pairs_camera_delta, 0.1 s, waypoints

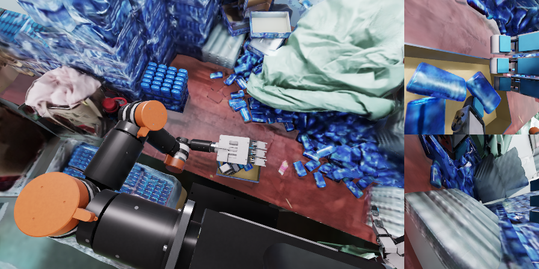R 666 263 746, 23 -52 82, -91 18 37, 141, tips -101 -34 149, -164 -200 127, -134 -219 125, -105 -237 123. L 192 122 919, 36 18 91, 87 -42 -26, 21, tips -100 65 136, -96 110 132, -61 111 120, -33 121 110. Camera 939, 0 -33 -95

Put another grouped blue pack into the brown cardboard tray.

R: thumb thumb_x=+0 thumb_y=+0 thumb_z=+0 middle middle_x=+0 middle_y=+0 middle_z=+0 | L: rotation rx=+0.3 ry=+0.4 rz=+0.1 grip=+14 thumb thumb_x=-2 thumb_y=-1 thumb_z=+0 index index_x=+0 index_y=+1 index_z=+0 middle middle_x=-5 middle_y=+8 middle_z=+7 ring ring_x=-4 ring_y=+8 ring_z=+8
